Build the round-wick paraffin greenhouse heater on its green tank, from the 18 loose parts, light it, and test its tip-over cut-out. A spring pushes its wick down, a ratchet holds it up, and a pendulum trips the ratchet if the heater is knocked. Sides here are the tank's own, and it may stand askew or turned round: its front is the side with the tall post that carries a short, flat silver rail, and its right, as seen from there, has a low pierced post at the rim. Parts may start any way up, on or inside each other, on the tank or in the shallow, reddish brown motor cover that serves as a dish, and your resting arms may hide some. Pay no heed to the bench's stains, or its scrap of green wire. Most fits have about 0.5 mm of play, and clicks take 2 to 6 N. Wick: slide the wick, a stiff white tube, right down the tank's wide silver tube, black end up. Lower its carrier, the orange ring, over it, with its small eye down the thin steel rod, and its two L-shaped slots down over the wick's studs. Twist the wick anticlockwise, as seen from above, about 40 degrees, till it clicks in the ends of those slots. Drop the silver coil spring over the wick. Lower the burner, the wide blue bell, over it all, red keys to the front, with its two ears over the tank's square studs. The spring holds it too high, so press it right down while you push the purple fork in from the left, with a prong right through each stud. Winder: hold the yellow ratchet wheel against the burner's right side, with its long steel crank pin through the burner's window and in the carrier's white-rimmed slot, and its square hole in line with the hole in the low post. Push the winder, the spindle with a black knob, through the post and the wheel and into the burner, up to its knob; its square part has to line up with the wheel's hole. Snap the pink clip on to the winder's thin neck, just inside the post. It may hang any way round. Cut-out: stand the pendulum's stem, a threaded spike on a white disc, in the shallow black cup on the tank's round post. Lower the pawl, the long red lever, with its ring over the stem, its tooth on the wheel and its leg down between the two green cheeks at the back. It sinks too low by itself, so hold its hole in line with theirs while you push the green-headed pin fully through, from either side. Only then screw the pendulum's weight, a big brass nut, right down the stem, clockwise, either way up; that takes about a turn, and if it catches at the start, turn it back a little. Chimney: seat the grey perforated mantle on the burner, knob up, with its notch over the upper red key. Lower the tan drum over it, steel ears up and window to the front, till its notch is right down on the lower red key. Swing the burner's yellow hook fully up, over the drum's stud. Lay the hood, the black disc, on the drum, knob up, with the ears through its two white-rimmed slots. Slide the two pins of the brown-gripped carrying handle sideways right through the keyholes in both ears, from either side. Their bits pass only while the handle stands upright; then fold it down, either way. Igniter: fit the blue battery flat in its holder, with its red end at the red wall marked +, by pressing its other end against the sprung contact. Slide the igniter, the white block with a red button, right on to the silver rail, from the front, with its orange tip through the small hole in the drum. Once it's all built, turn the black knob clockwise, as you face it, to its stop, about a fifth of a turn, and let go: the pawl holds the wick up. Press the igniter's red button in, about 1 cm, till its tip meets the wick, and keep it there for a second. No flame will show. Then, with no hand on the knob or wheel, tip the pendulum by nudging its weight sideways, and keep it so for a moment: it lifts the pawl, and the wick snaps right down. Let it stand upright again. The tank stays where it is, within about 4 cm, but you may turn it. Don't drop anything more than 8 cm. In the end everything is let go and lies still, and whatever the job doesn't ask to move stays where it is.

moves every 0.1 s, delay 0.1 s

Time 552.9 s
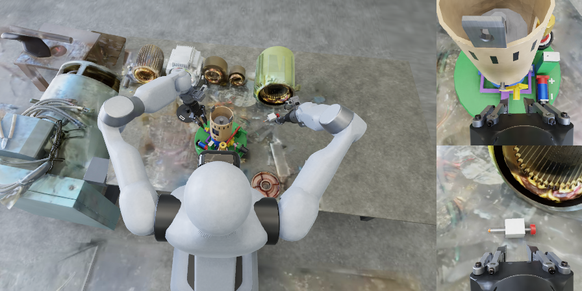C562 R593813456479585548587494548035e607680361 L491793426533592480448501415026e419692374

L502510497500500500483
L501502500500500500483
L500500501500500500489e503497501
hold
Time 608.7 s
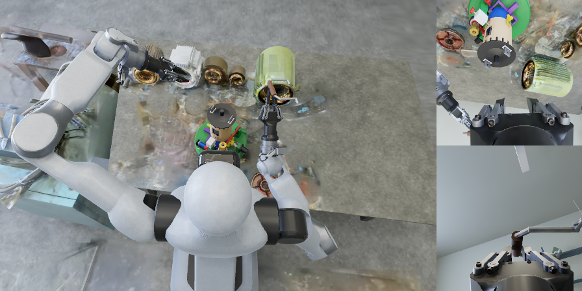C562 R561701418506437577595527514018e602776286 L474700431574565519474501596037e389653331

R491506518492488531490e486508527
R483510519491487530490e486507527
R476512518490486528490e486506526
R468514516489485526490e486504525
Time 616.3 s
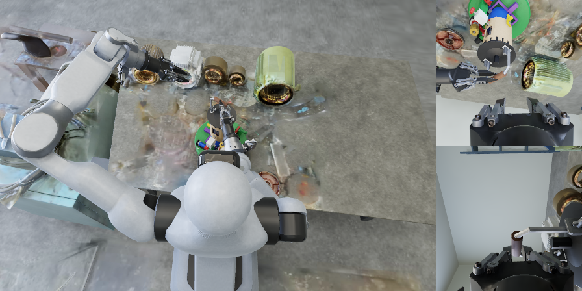C562 R510736425481501598509600500018e583784302 L474700431574565519474501596037e389653331

R505500499e498502493
R506501500500501500490
R504501500
R503501501
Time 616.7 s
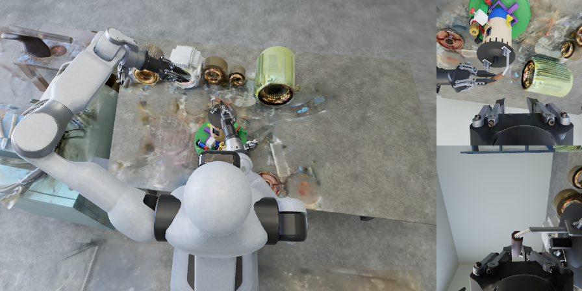C562 R511736425480501598509600501018e583784300 L474700431574565519474501596037e389653331

R502501501
R502501501
R502501501
R502501501
R502501501
R502501501
R500500500
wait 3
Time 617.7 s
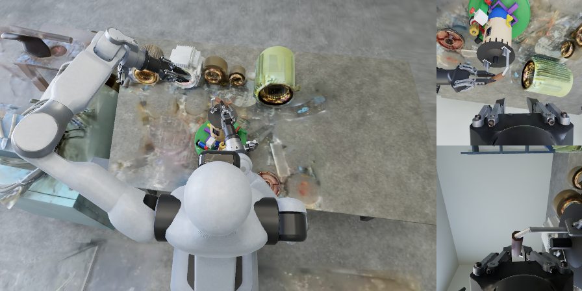C562 R511736425481501598509600501018e582784300 L474700431574565519474501596037e389653331

hold
R500501500500499500506
R500501501
R503502505494500504500
R506502508489500508500
R507502510487500509500
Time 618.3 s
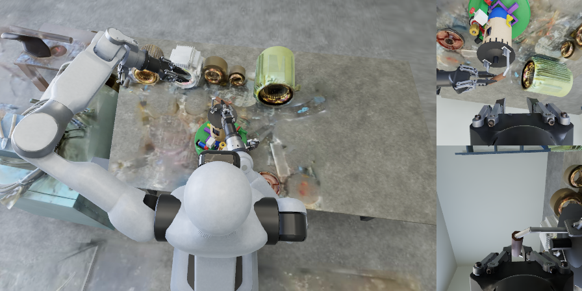C562 R512736426480506598505600495018e581784302 L474700431574565519474501596037e389653331

R507503511486500509500
R506503511486500509500
R506504511487500508500e493495527
R506505511487500508500e496494527
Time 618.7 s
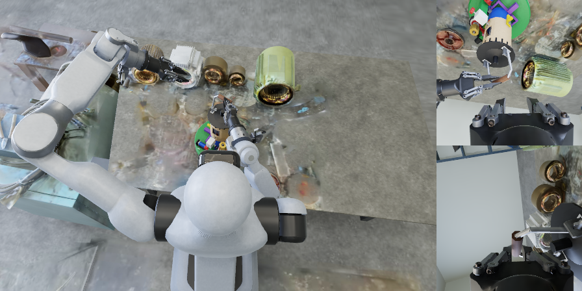C562 R514737429478522595491597475018e575784311 L474700431574565519474501596037e389653331

R505505511487500508500
R505506511487500509500
R505507510487500509500
R505507510487498510500
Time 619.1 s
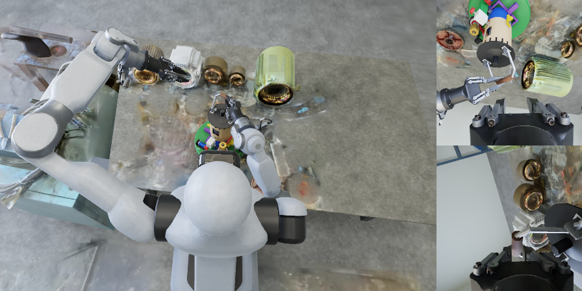C562 R516739432474537589479588457018e572782321 L474700431574565519474501596037e389653331

R504508510488497511500e504492518
R506509510488497511500e509492515
R506509509488497510500
R506510508489497511500
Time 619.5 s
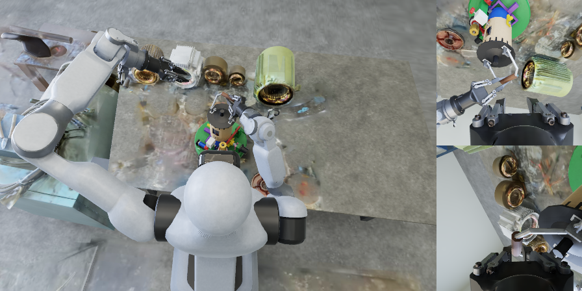C562 R518743435462548579467572440018e572779328 L474700431574565519474501596037e389653331

R504510507489497512500
R505511507488497512500e514494508
R504511507488497512500e519493507
R506511507489498511500
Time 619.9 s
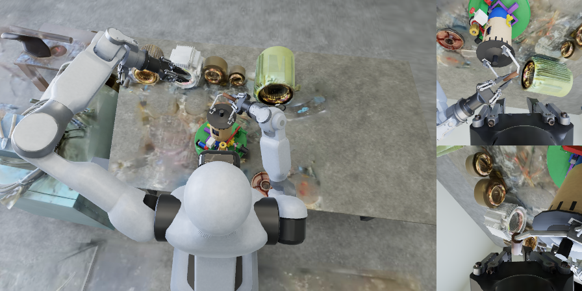C562 R519746437449553568458554427018e574777331 L474700431574565519474501596037e389653331

R503511506490498512500
R502507504494499507500e512497500
R502507503494500506500e516497500
R502509503493499507500
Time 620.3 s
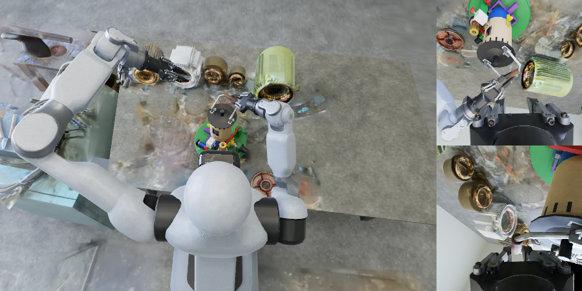C562 R519749438442553562453541421018e576776332 L474700431574565519474501596037e389653331

R501508503494499508500
R501508502494499508500
R501508501494499507500
R501507502494500507500
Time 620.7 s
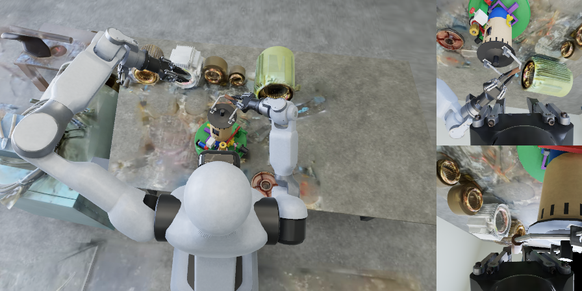C562 R520751439435551556451528418018e576776332 L474700431574565519474501596037e389653331

R500506502495500506500
R500506501495500505500e500500499
R500506500496500505500
R500505501496500505500e496501499
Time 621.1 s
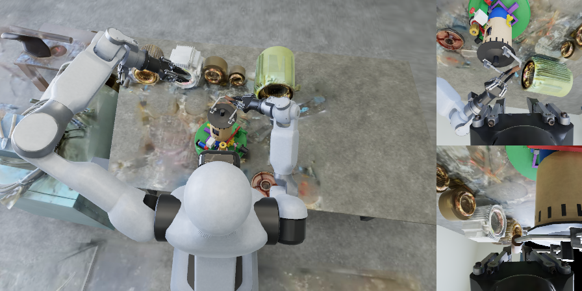C562 R520753439431550553449518416018e574776332 L474700431574565519474501596037e389653331

R500506500496499505500
R500505501496500505500
R500504501497500504500
R499504501497500504500
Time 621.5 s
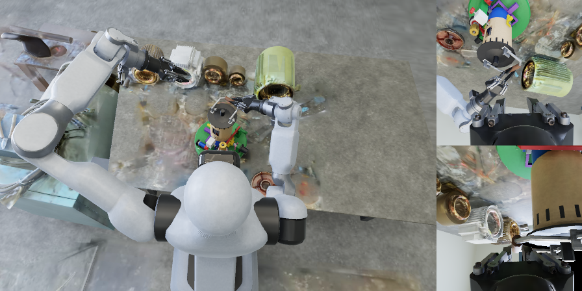C562 R520755439428548550448510415018e570777333 L474700431574565519474501596037e389653331

R500504500497500504500
R499505500496500505500
R499505500496500505500
R499505501496500505500
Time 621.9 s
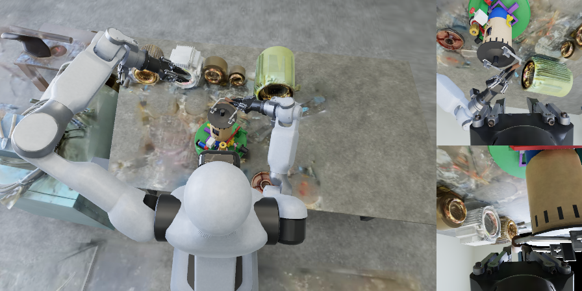C562 R519756439425546547448502415018e566777333 L474700431574565519474501596037e389653331

R500504500497500504500
R500502501
hold
hold
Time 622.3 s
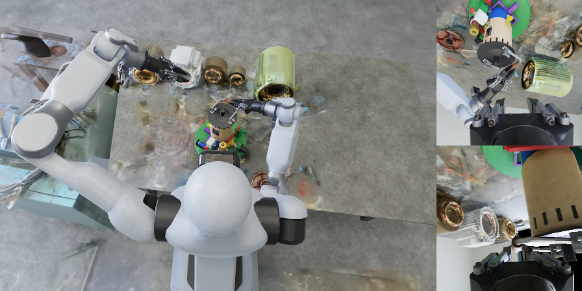C562 R519757439423544546448497415018e564778333 L474700431574565519474501596037e389653331

hold
R499501500500500500514
R500501500500500500507
hold
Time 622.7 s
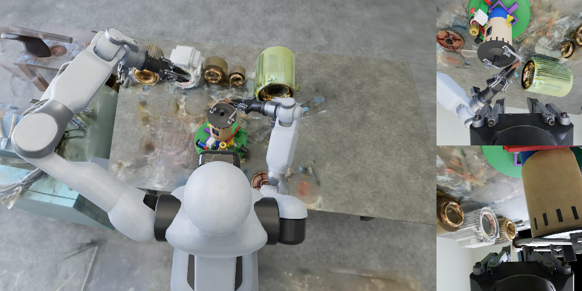C562 R519757439423544546448497415024e563778333 L474700431574565519474501596037e389653331

hold
hold
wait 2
R508488495506499502500
R517477489512498504500
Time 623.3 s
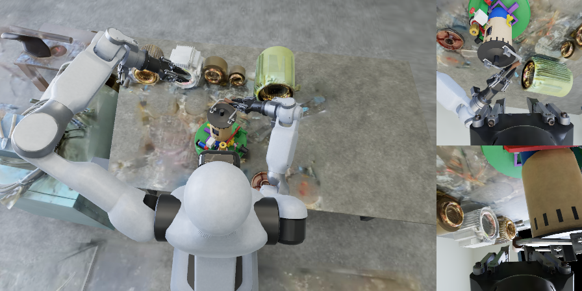C562 R520757439422543546448498414025e564778332 L474700431574565519474501596037e389653331

R522473488514499505500e516507484
R522474488514499505500e519506484
R515488493508500502500
R505497499
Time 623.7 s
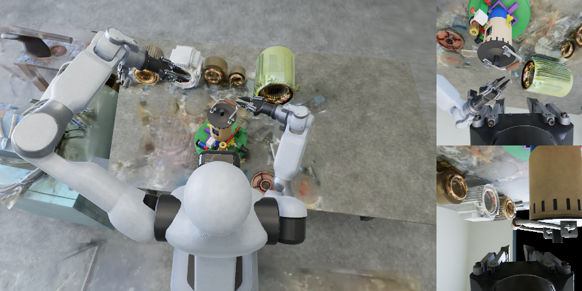C562 R527747434418528550450510414025e567780328 L474700431574565519474501596037e389653331

hold
hold
R500479500500500500523
R500459500500500500523
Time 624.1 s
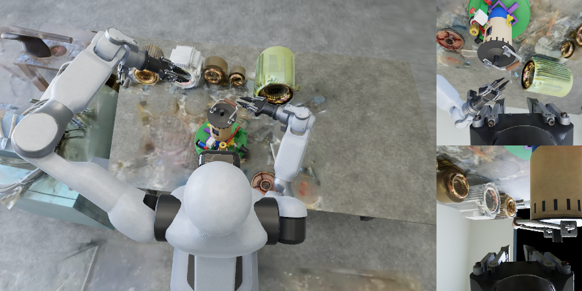C562 R528745434418528551450509414032e568779328 L474700431574565519474501596037e389653331

R500468501502500499515
R500490501
hold
hold
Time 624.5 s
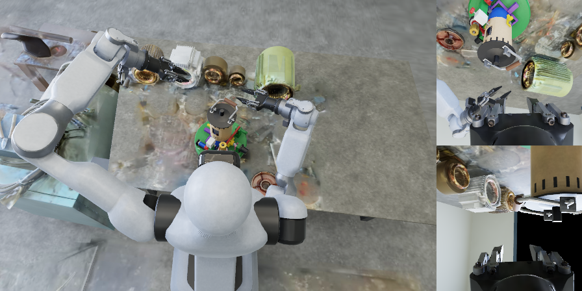C562 R528736434419527551450511414047e571777332 L474700431574565519474501596037e389653331

R504505503500502497500e504500498
R517517511501508490500e512502492
R534529519504516482500e521504483
R547533521506520476500e528505475
R553529517508520473500e532504472
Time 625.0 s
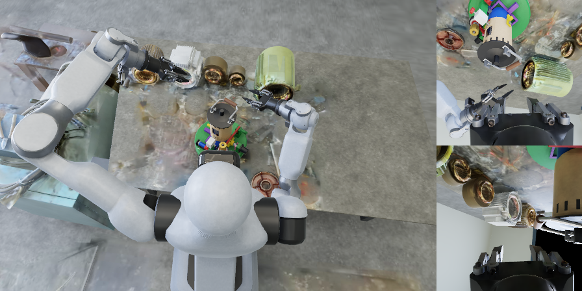C562 R539745441435539565439525425047e576778327 L474700431574565519474501596037e389653331

R553519512511518473500e532502471
R546509506511515475500e529500473
R534502502509511480500e523498479
R518498499506506488500e514498487
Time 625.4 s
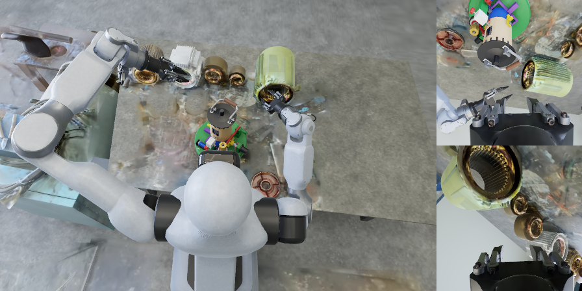C562 R563753447475545585439561450047e588779317 L474700431574565519474501596037e389653331

R505499498502502495500e506499494
hold
hold
hold
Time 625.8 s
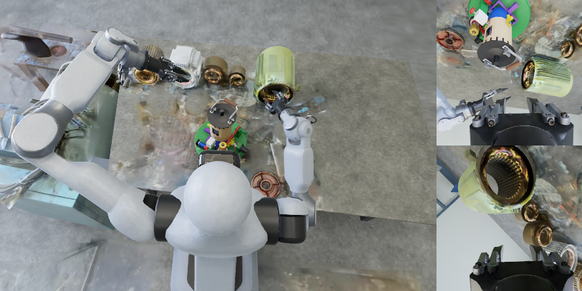C562 R564753447478545587440564452047e591778314 L474700431574565519474501596037e389653331

hold
R503501501e501500499
R512503504501503496500e503499497
R525507508503506491500e507498495
R534510510504508486500e511497492
R544510510504510481500e515496490
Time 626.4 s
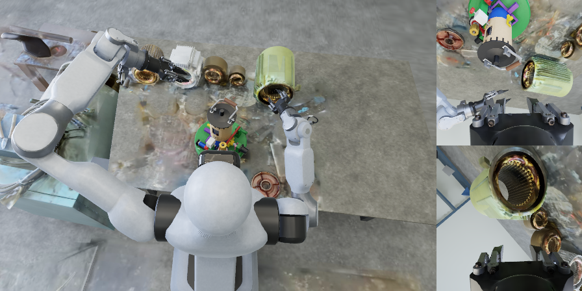C562 R572754449488543589444572458047e594778313 L474700431574565519474501596037e389653331

R549506510506511477500e518494489
R552501508507511474500e520493487
R550496506508510470500e522491485
R544487504510508466500e523489484
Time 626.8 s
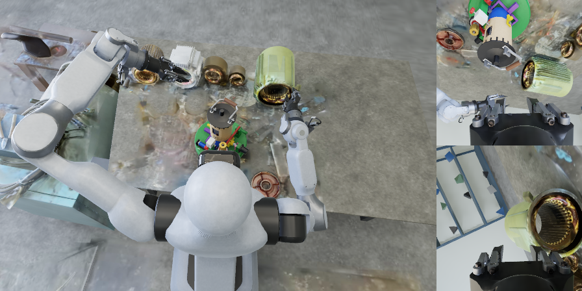C562 R595753454518532593469592474047e601775308 L474700431574565519474501596037e389653331

R533482501511505463500e524487483
R518478499512502461500e525485482
R500479497511498459500e525483482
R481484495510493458500e525481483
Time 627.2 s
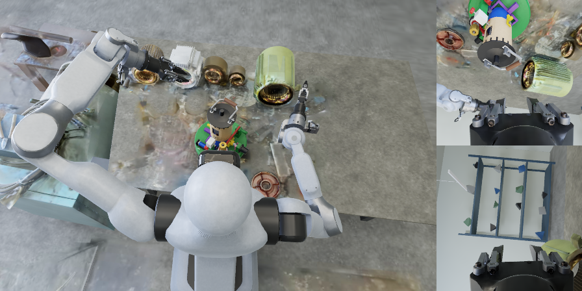C562 R609740454533493594532595496047e613768300 L474700431574565519474501596037e389653331

R464493492509488458500e525480483
R449507488508485458500e524478484
R437523482506481459500e523477485
R431541476502478461500e521477486
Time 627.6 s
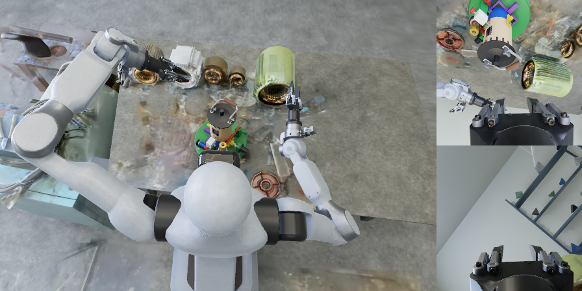C562 R592736451504469595577562517047e621760294 L474700431574565519474501596037e389653331

R433557467500477463500e520476487
R438569459498475466500e518476489
R446579451495475469500e516477490
R458582446494476472500e514478492
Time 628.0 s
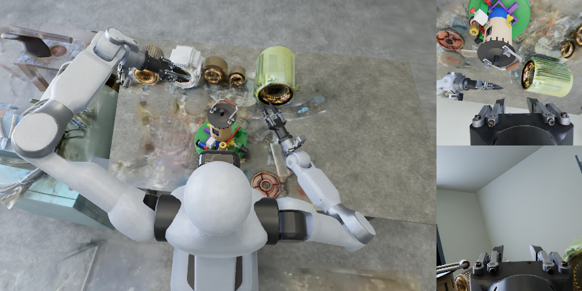C562 R563757437455480587586516549047e629751289 L474700431574565519474501596037e389653331

R469581442492477475500e512479494
R482574444492480478500e511481494
R490563447492482482500e508484496
R496552455493486486500e506488497
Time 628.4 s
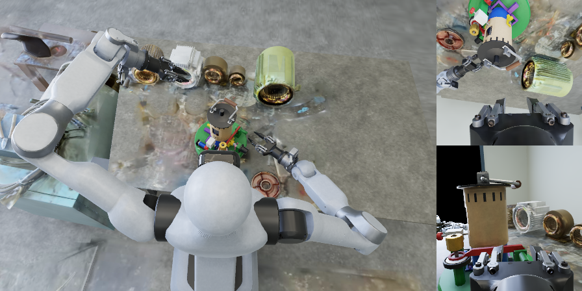C562 R548791411425513564564493576047e635742287 L474700431574565519474501596037e389653331

R500537467495490491500e504491498
R501522479496494495500e503495499
R502510492498498498500e501497499
R501502498
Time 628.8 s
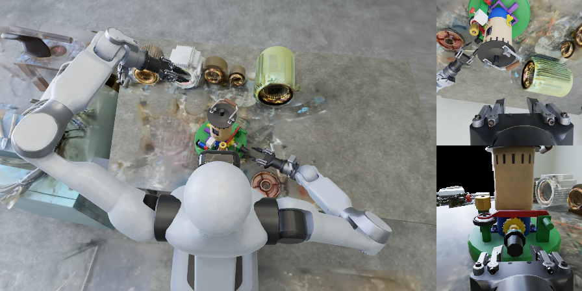C562 R548801402420523556556492583047e636739286 L474700431574565519474501596037e389653331

hold
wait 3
R499501501
R497502502
R496503502
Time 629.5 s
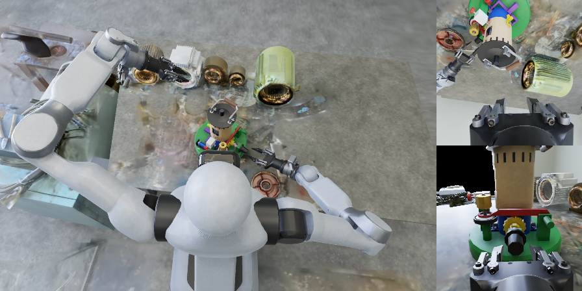C562 R547802402420523556556492583047e636739286 L474700431574565519474501596037e389653331

R496503502
R496502503
R496502503
R496502502
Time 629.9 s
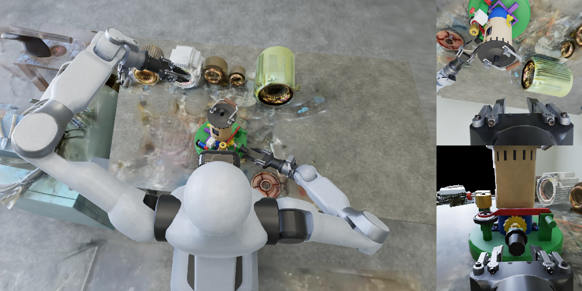C562 R546803403420523556555492583047e635741287 L474700431574565519474501596037e389653331

R496503503
R496502503
R496501503
R496501503
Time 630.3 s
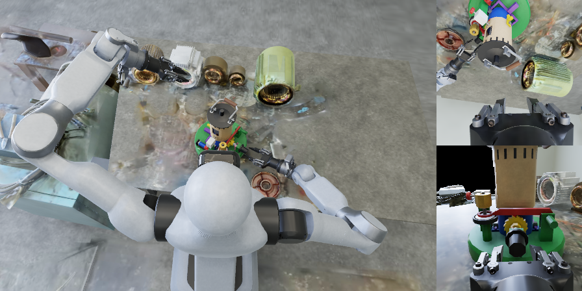C562 R544803404420523556555492583047e634743287 L474700431574565519474501596037e389653331

R496502504
R496502504
R496502503
R496501503
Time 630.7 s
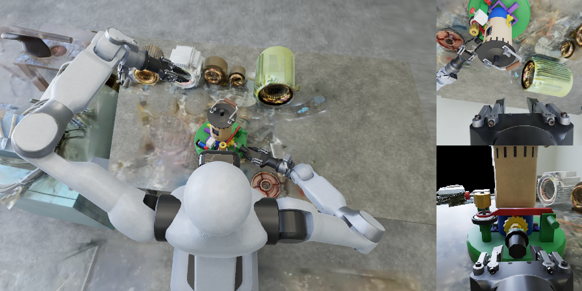C562 R543804405420523556555492583047e634744288 L474700431574565519474501596037e389653331

R496502503
R497502504
R497502504
R496501504
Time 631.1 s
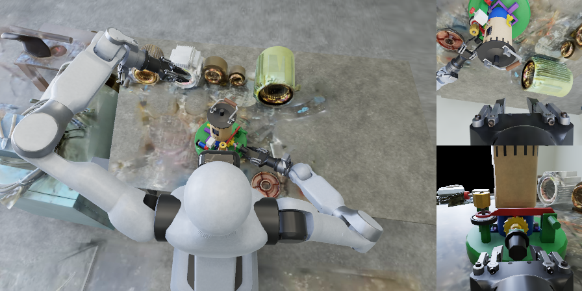C562 R541804406420523556555492583047e633746289 L474700431574565519474501596037e389653331

R495501503
R496501503
R497502503
R498501502500501500460
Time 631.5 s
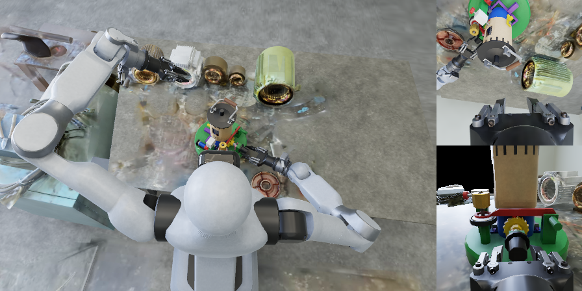C562 R540805407420523556555492583047e632747289 L474700431574565519474501596037e389653331

R499501501500501500460
R499500500500500500465
R500501500500500500470
R500501500500500500470
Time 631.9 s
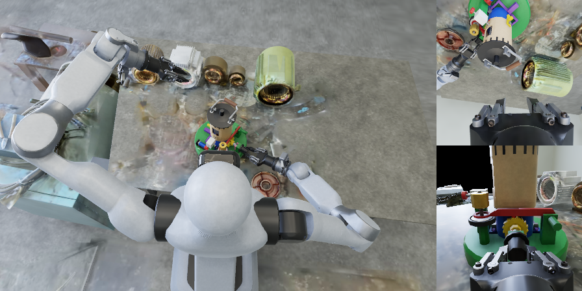C562 R540805407420523556556492582030e632748290 L474700431574565519474501596037e389653331

R500501500500500500470
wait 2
R499500500493500504490
R499500500487500508490
R500501500485500510490
R500501499485500510490
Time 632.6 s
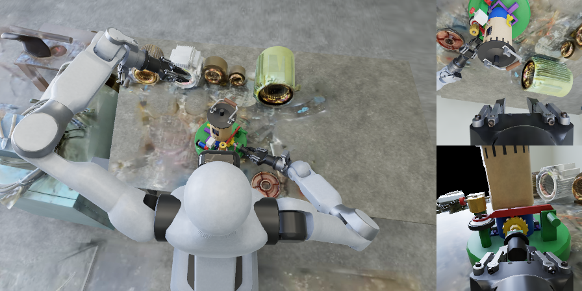C562 R540805407418523553556511582030e631748291 L474700431574565519474501596037e389653331

R500501499485499510490
R499500500485499510490
R499501500485500510490
R499501499485500510490
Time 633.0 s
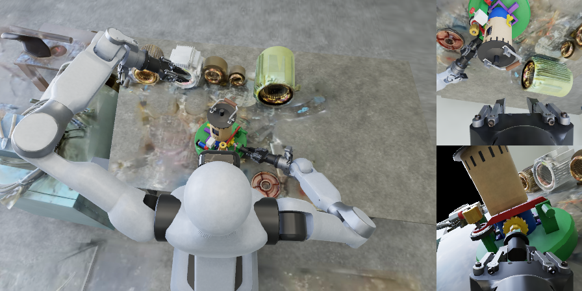C562 R540806407415521547552537577030e629751293 L474700431574565519474501596037e389653331

R499501499485500510490
R499500500484500510490
R499500500484500511490
R499501500485500510490
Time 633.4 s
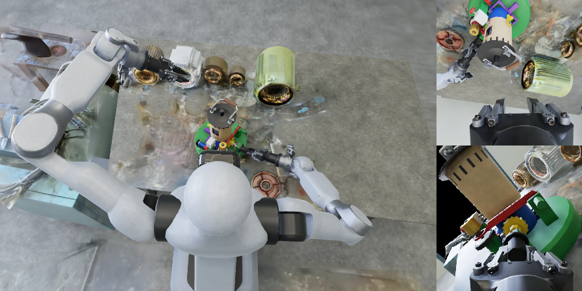C562 R539807407412518543544562565030e628753296 L474700431574565519474501596037e389653331

R499501499485500510490
R499500499485500510490
R499500500485500511490
R499500500485500511490
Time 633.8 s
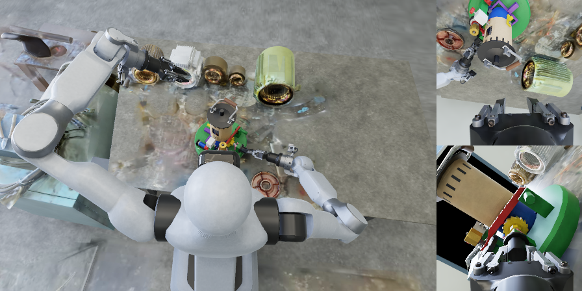C562 R539808406409514540535579551030e626755298 L474700431574565519474501596037e389653331

R499500500486500509490e501497511
R499500499488499508490e503494513
R499501499490499507490
R499500499490500507490
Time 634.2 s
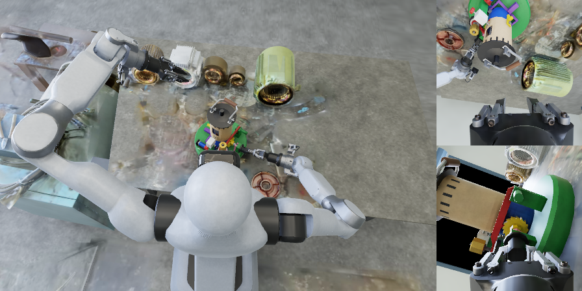C562 R539808406408509537522592533030e626755302 L474700431574565519474501596037e389653331

R499500499491500505490e503494509
R499500499493499504490e505490512
R499500499495499503490
R499500499494500504490
